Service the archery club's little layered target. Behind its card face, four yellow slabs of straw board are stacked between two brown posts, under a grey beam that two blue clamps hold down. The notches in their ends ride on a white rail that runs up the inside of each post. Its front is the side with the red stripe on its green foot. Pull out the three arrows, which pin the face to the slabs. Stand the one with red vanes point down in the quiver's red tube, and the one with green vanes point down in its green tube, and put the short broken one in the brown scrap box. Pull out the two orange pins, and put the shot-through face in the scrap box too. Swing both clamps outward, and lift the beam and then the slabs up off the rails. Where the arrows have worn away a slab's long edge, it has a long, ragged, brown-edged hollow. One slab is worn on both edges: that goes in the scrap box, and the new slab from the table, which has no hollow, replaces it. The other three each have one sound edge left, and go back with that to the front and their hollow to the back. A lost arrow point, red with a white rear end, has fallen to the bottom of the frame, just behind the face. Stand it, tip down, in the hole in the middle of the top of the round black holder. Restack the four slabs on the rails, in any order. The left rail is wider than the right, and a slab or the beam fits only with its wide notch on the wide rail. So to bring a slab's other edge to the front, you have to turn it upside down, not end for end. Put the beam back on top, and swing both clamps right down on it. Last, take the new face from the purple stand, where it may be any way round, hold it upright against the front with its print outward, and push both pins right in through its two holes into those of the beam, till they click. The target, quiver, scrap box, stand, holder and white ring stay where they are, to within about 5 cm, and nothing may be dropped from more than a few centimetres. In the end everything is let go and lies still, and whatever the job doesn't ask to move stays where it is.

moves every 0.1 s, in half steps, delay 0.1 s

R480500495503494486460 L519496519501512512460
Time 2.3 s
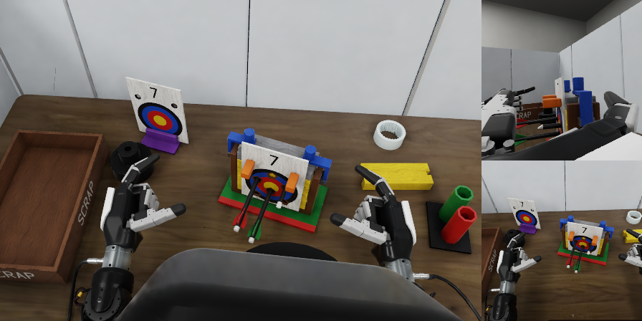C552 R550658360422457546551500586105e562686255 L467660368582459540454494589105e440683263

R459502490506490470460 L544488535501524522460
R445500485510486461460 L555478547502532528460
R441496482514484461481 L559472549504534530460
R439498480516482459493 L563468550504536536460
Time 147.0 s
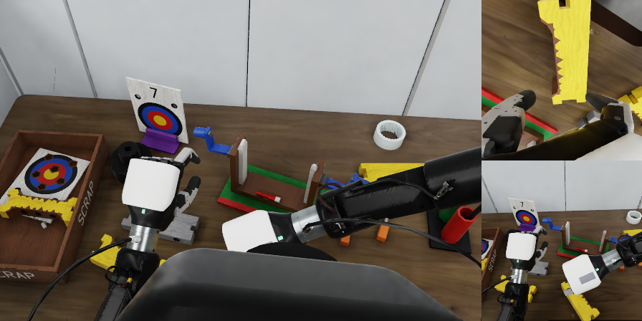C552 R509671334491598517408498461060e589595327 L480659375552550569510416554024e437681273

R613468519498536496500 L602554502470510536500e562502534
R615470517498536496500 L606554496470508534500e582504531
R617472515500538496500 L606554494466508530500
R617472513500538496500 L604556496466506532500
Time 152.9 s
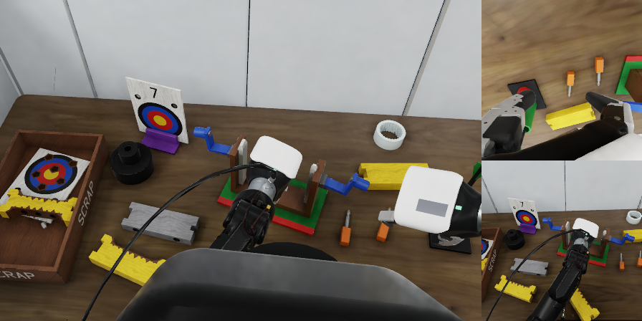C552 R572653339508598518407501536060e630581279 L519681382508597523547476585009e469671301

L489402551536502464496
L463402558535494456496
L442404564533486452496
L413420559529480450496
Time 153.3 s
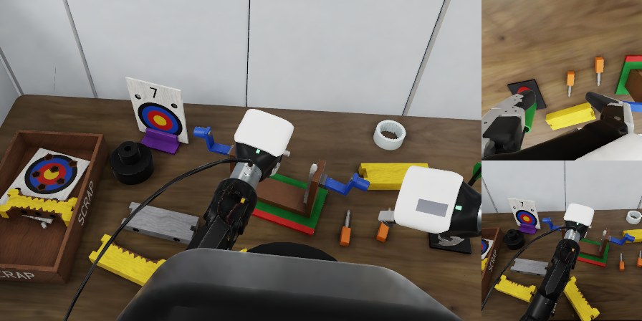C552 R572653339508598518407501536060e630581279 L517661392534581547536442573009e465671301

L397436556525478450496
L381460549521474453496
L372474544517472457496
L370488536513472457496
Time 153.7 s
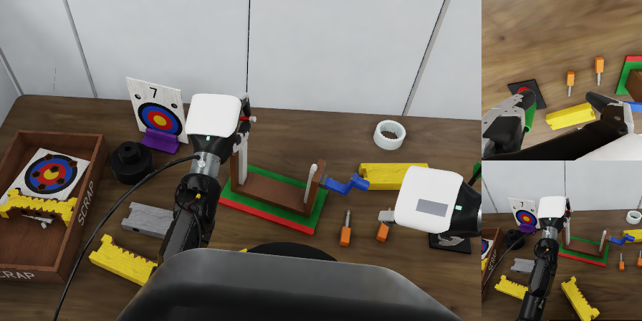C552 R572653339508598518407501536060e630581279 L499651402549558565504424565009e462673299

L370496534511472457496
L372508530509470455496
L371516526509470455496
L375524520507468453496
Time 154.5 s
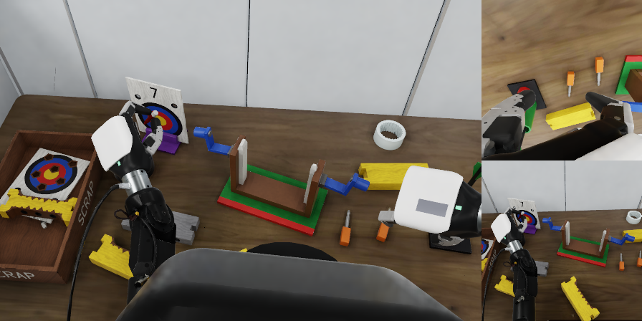C552 R572653339508598518407501536060e630581279 L451661410540521589435438544009e463674297

L448522495505464454496
L469514490504468460496e537486512
L477512487504472464496e533486510
L483508485502474468496
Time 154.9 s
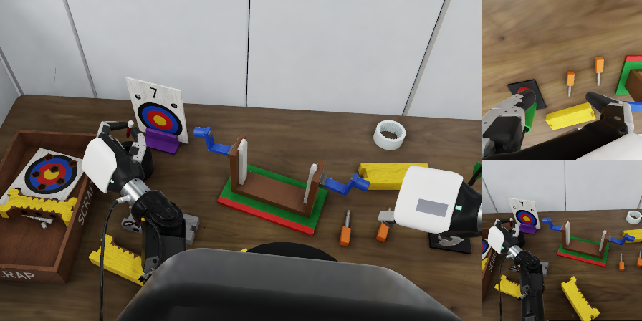C552 R572653339508598518407501536060e630581279 L442667408524511596413459526009e470671299

L489508485502474466496
L495500490503482478496
L502492498504492492496
L500488502
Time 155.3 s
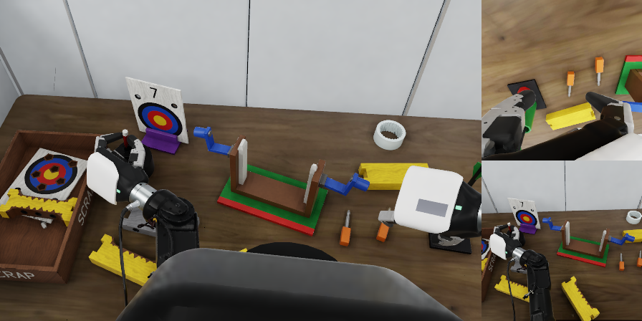C552 R572653339508598518407501536061e630581279 L440671404511508599404476512009e476669300

L496488500
L496488500
L496488500
L498490500
L498492500
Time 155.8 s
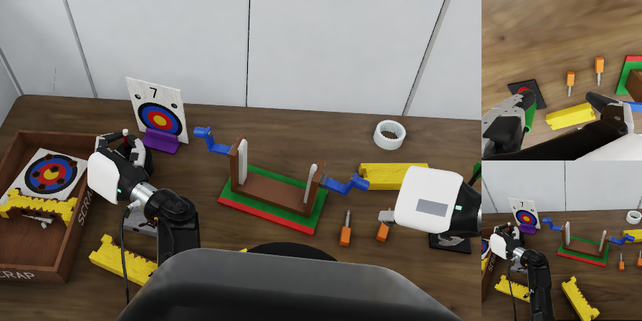C552 R572653339508598518407501536061e630581279 L440671405510507599403477511009e477669301

hold
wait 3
L502502498
L504504498
L502510498
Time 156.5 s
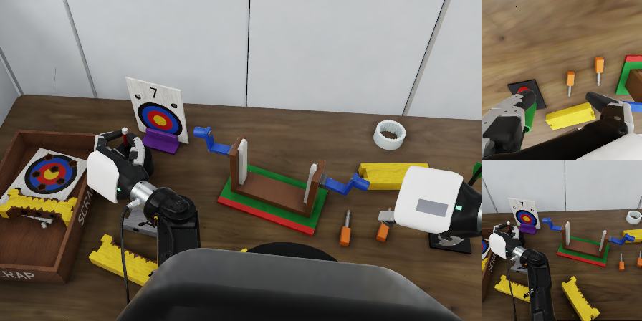C552 R572653339508598518407501536061e630581279 L440670405510506599403477511009e477669301

L500510498
L500514500
L500514500
L498516500e482508497
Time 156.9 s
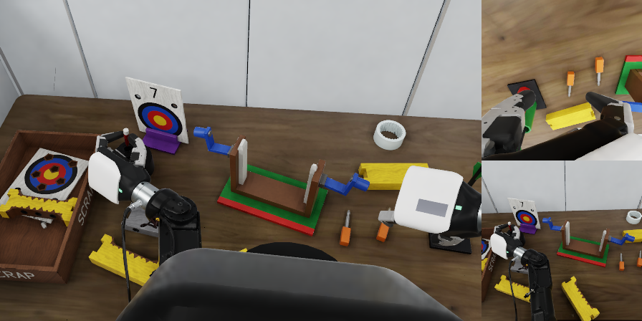C552 R572653339508598518407501536061e630581279 L441670405510505599403477511009e477669301

L496516498e480508497
L496516500
L494518500
L498516500
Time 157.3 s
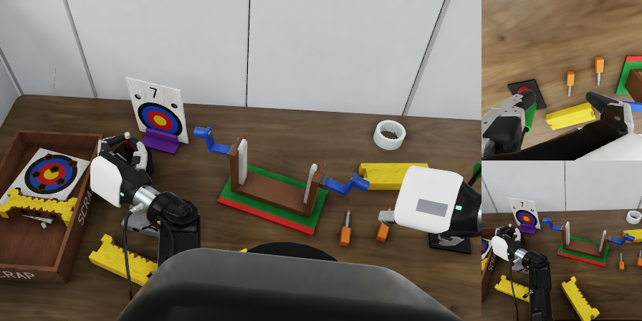C552 R572653339508598518407501536061e630581279 L441674404510506599403478511009e475669300

L496516500
L496516498
L496516498
L498512498e486506499
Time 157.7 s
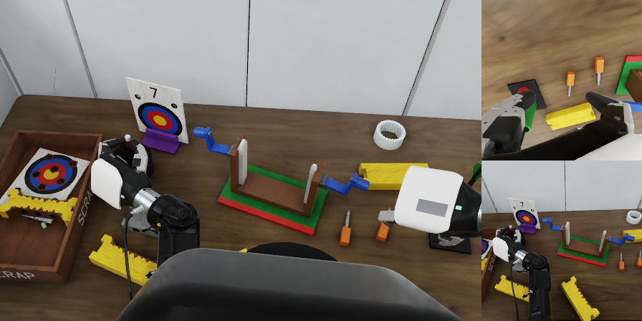C552 R572653339508598518407501536061e630581279 L441675404510506599403478511009e474669301

L498508500e486504499
L498504500
L498504500
L498504500
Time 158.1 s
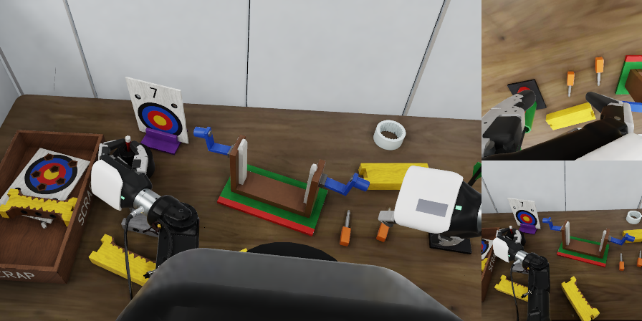C552 R572653339508598518407501536061e630581279 L440676404510505599403478511009e473670301

hold
hold
hold
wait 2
L500500500500500500536
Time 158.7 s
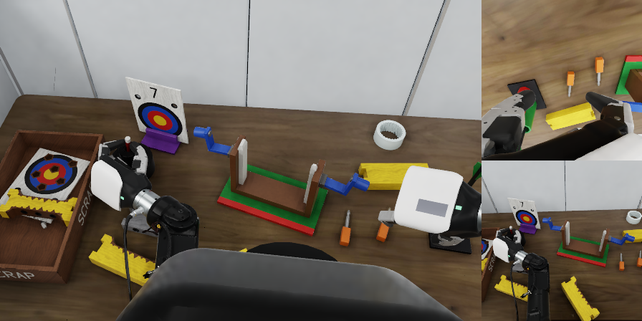C552 R572653339508598518407501536061e630581279 L440677404510506599403477511009e472670301

L500500500500500500536
L498500498500500500523
L500500498500500500506
L500502500
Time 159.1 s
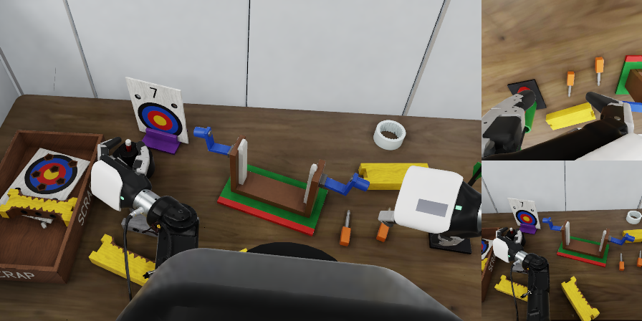C552 R572653339508598518407501536061e630581279 L440677404510506599403477511033e472670300

hold
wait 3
L499480480500502502500
L496462460
L492462466501512514500
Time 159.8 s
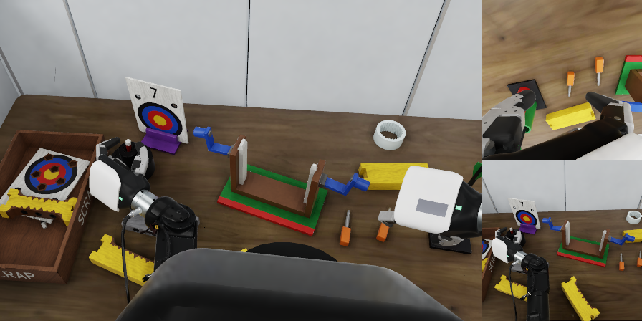C552 R572653339508598518407501536061e630581279 L439675403510507599403477512034e472671299

L495478484499524524500
L494492492494530530500
L479494489492528535500
L483498481490532537500
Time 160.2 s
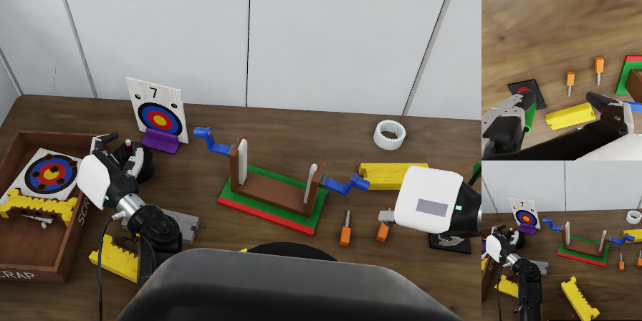C552 R572653339508598518407501536061e630581279 L439670400525511596411464528034e465676291

L489504477486536539500
L492510464483540543500
L495512456481542547500
L499516444479544549500
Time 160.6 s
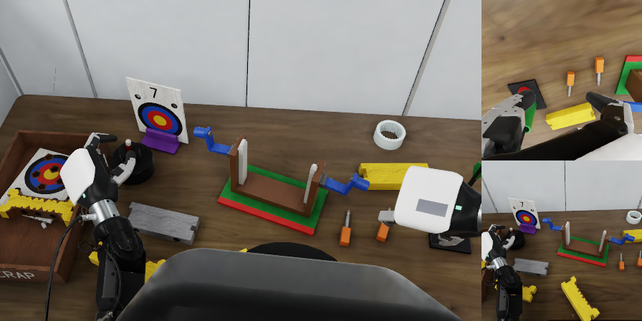C552 R572653339508598518407501536061e630581279 L438670397542525587429450549034e451680285

L502520436479544551500
L505522426477544551500e410492441
L509524419475542552500e419486447
L509520415475540550500
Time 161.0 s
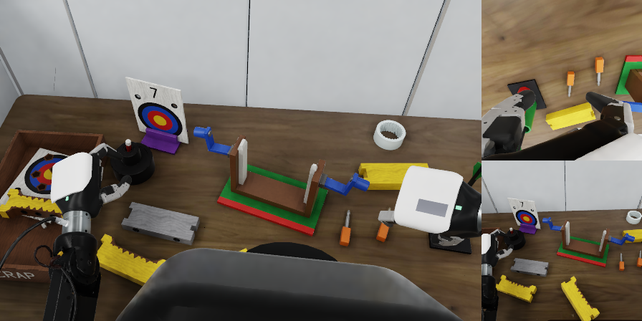C552 R572653339508598518407501536061e630581279 L440673385554556563472442576034e428678274

L511520413475542552500
L511518411475542552500
L511518411475540552500
L511518417479536547500e433456482
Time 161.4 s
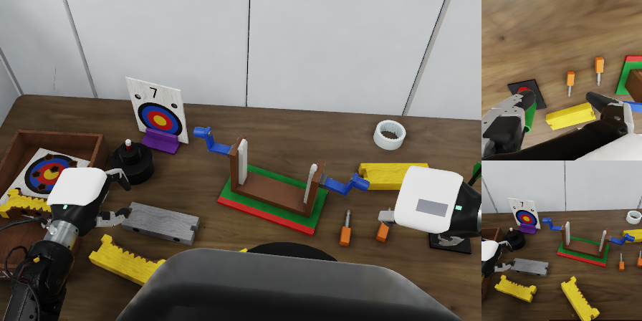C552 R572653339508598518407501536061e630581279 L443677369546581536512454588034e412672267

L509514421481534543500e443458487
L508512427482530539500
L506510434484528535500
L506510436486526533500
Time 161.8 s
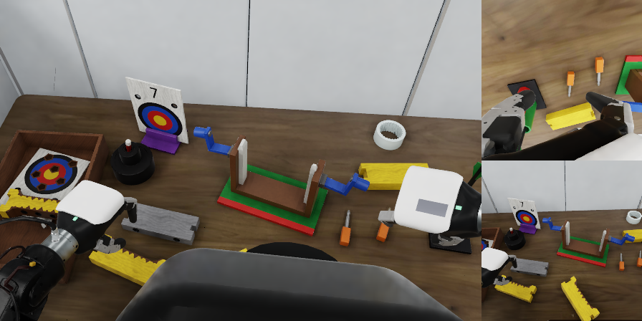C552 R572653339508598518407501536061e630581279 L445679356530594518539471587034e402665265

L506510436486526533500
L504506460493518520500
L501500486498508508500
hold
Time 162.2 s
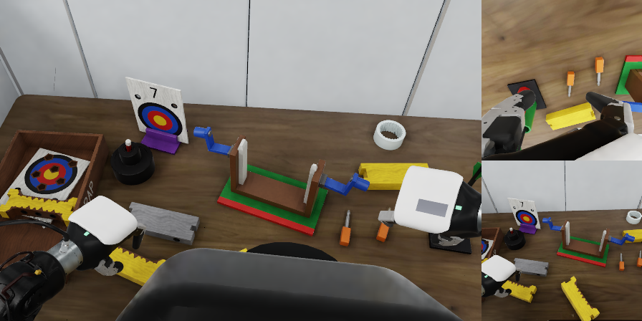C552 R572653339508598518407501536061e630581279 L447681345513599505557488581034e396659265

hold
hold
L498508502500500502531
L498518500500500502531
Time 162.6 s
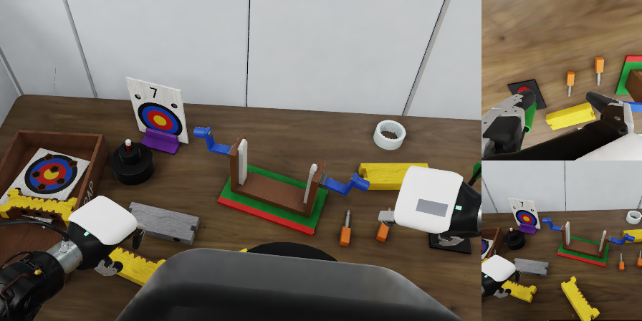C552 R572653339508598518407501536061e630581279 L447681345513599505557488581040e396659265

L498524500500498500518
L500526498500498500505
L502530498
L502530498
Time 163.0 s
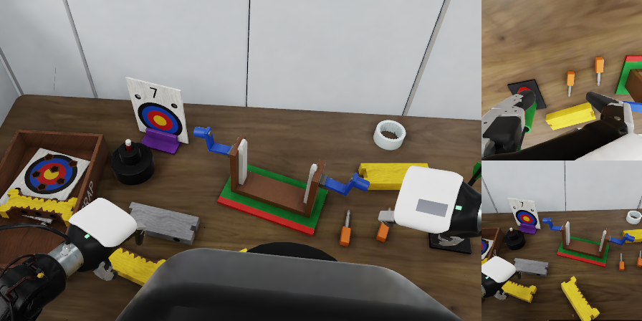C552 R572653339508598518407501536061e630581279 L446684345511599507557488581060e396660264

L502528498
L502520498
L502516496
L502516498
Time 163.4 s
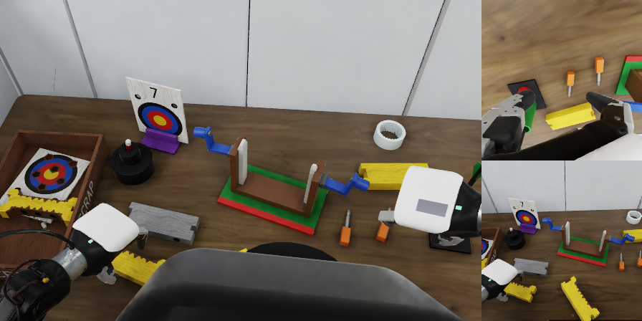C552 R572653339508598518407501536061e630581279 L446688345511599506557488581060e398662262

L500520498
L500520498
L500518498
L502512498
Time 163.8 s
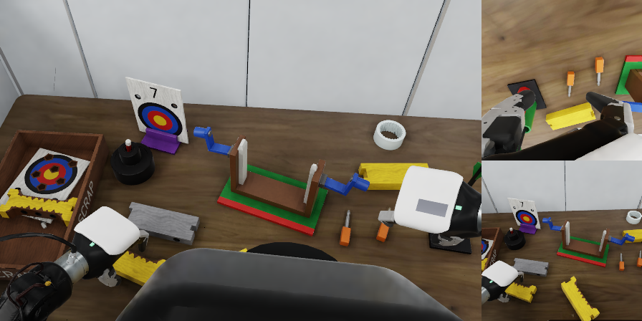C552 R572653339508598518407501536061e630581279 L446690345511599507557488581060e398662262

L502508498
L502504498
hold
hold
L500502500500500500461
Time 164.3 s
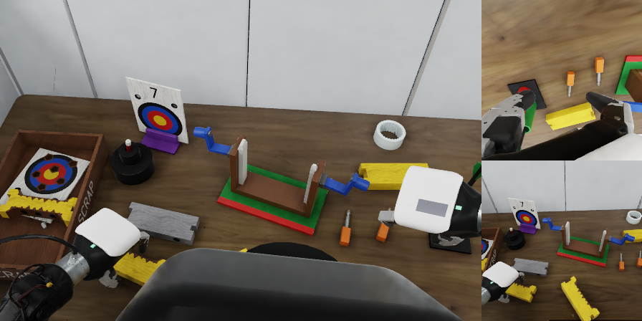C552 R572653339508598518407501536061e630581279 L446691345511599506557488582060e399663261

L502502500500502500461
L500502500500500500483
L500502500500500500485
L500500500500500500485
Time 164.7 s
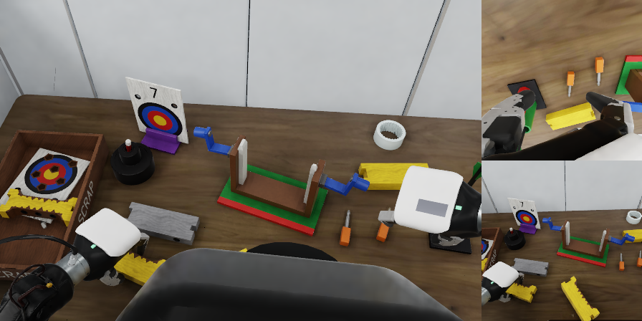C552 R572653339508598518407501536061e630581279 L446692345512599507557488581045e399663262

L500500500500500500485
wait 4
L504474504
L511448509
L538432536506504500490
L560424562514506499490
L570432566512506497490
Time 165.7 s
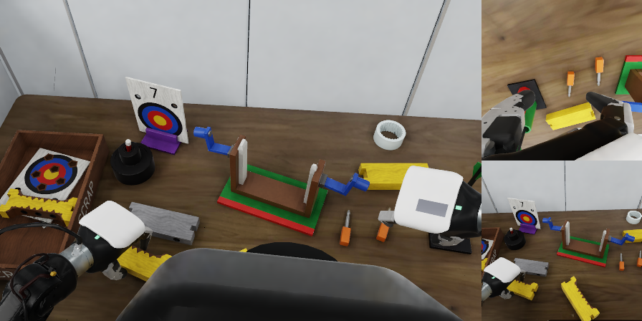C552 R572653339508598518407501536061e630581279 L449686348510599505557490581045e399662267

L570444556510506495490
L565450552508504496490
L542466535506502496490
L544464533504502496490
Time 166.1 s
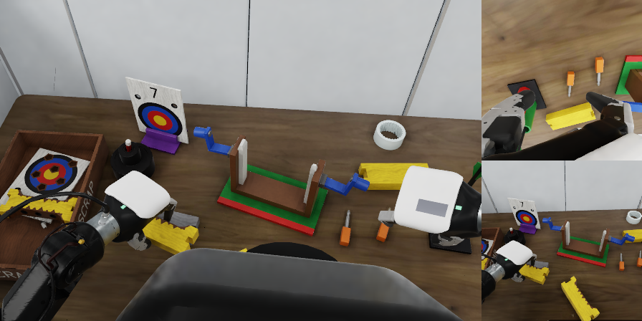C552 R572653339508598518407501536061e630581279 L461677357512599509559485579045e406663282

L548462535504502498490
L561452544506504496490
L546460531506504496490
L556454537
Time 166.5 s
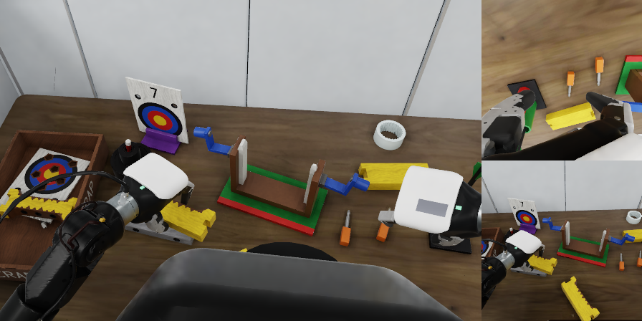C552 R572653339508598518407501536061e630581279 L468673362514599509560484579045e411663291

L573442546504502496490
L597426552506504494490
L605422552506504494490
L595432544504502496490
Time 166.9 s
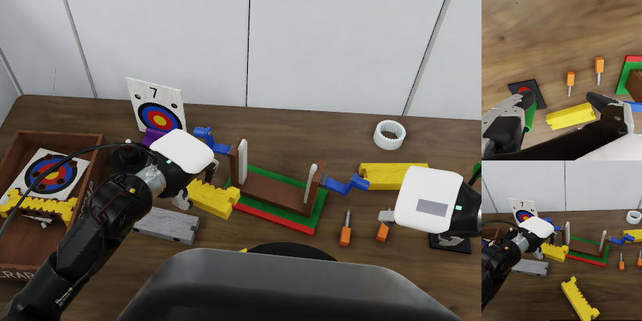C552 R572653339508598518407501536061e630581279 L482664371515598510560483578045e422660305

L582442535
L574450530
L549466519
L551470519502498498490e558486527
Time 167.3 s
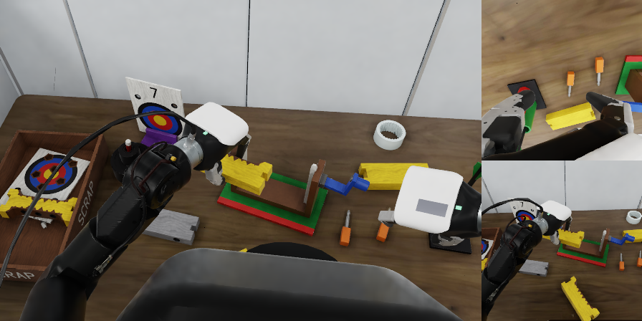C552 R572653339508598518407501536062e630581279 L496655377516598511560481578045e435654317

L560472524e572484528
L572470524498498498490
L555472515
L545480513498498500490
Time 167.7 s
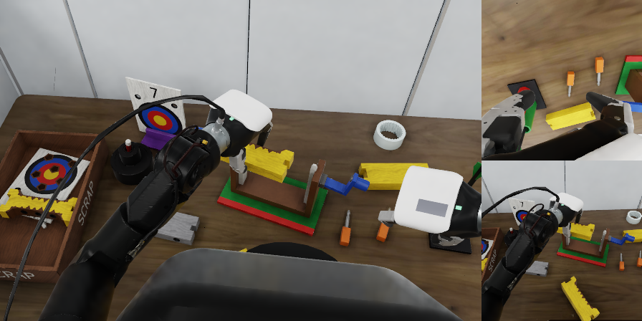C552 R572653339508598518407501536062e630581279 L504653381516598510558482579045e445652321

L541488514496496502490
L539490516496494504490e561490508
L537490510e558496502
L534490504498500498490
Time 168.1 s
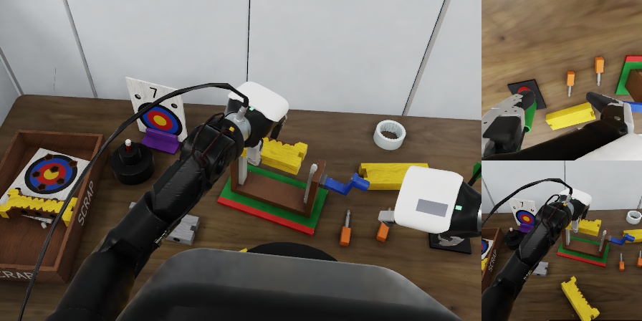C552 R572653339508598518407501536062e630581279 L512651384513599509556486582045e454649324

L522492505
L512496505500498500490
L508502506498496502490
L510504503e526506494
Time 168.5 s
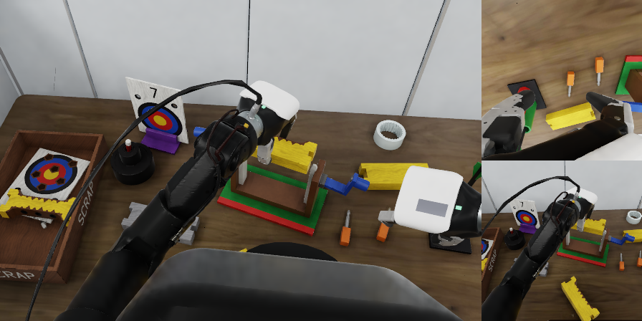C552 R572653339508598518407501536062e630581279 L515651385512599507555487582045e459649324

L512506503e528508492
L512506501498500498490
L506502502
L500496502
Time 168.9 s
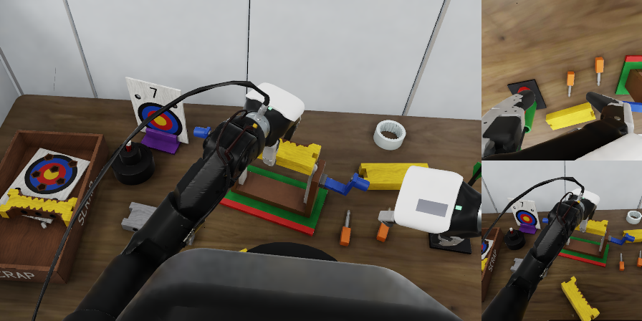C552 R572653339508598518407501536062e630581279 L517653385511599506555489583045e463650323

L500494502
L500494502
L500494502
L502496500
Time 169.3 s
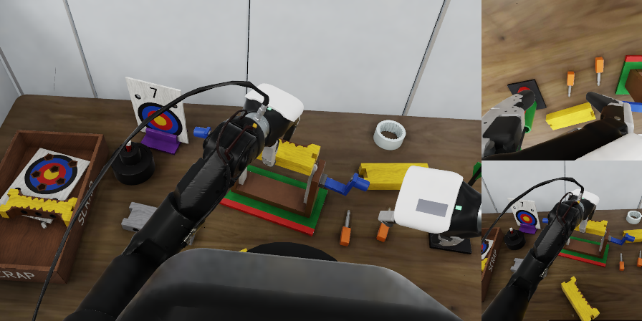C552 R572653339508598518407501536062e630581279 L517654385511599505555489583045e463650323

L502496500
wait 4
L500500500500498500490
L500502498498496500490
L500506498
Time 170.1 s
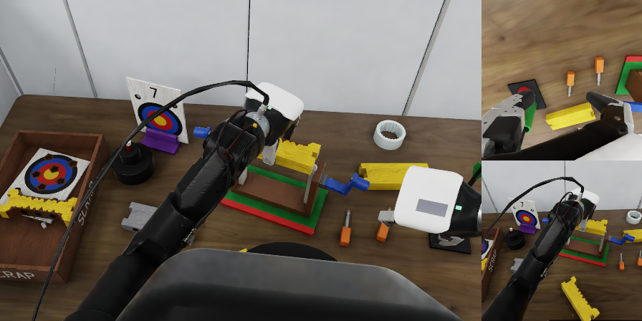C552 R572653339508598518407501536062e630581279 L517653385511599506554489583045e463650323

L502510498
L500516500
L498518500e507516488
L496522500e509518485
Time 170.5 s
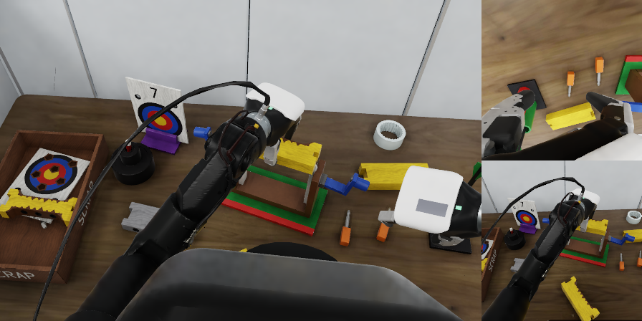C552 R572653339508598518407501536062e630581279 L518653385512599506554488584045e464651323

L500524498
L498518500
L498512500
L498506500
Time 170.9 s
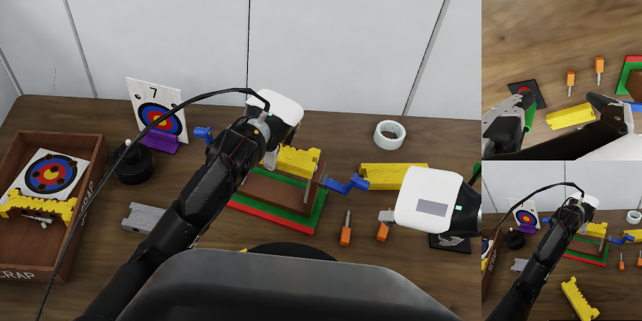C552 R572653339508598518407501536062e630581279 L518657385512599505553489584045e465653321

L498504500
L498504500
L498504500
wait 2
L498532500
L498562500
L498562500
L498568498
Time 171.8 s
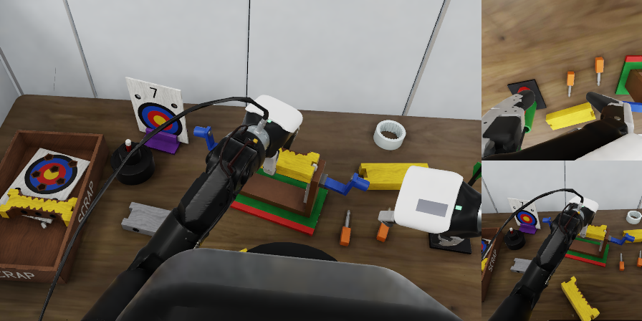C552 R572653339508598518407501536062e630581279 L518660385512599507553488584045e464655319

L498568498
L498560496
L498558496
L498550496
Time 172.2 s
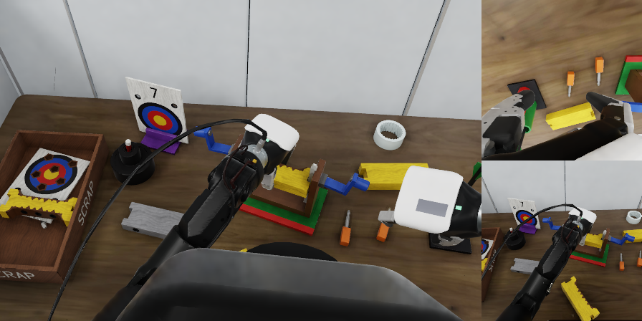C552 R572653339508598518407501536062e630581279 L517674385512599506553489584045e463661314

L498542498
L498536498
L500526498
L500520498
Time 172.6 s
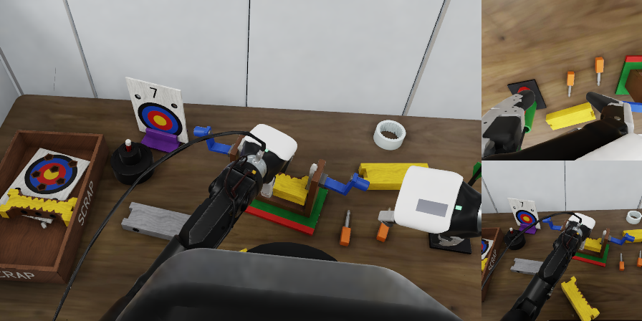C552 R572653339508598518407501536062e630581279 L517680385512599506553489584045e463664311

L500518498
L500520500
L500520500
L500518500
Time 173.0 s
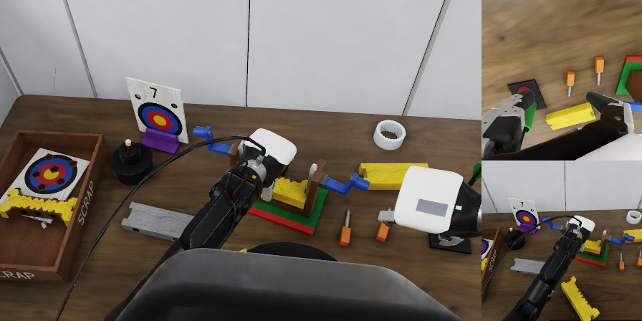C552 R572653339508598518407501536062e630581279 L517683385512599506553489584045e463665310

L500512500
L500506500
hold
hold
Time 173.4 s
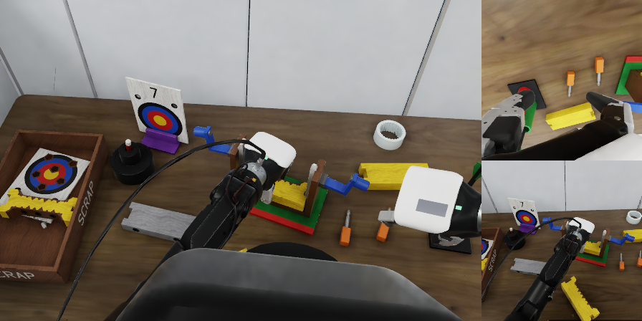C552 R572653339508598518407501536062e630581279 L517686385511599505553489584045e463665309

hold
L500500500502500500528
L500500500500500500528
L500500498500500500517
L500502498500500500506
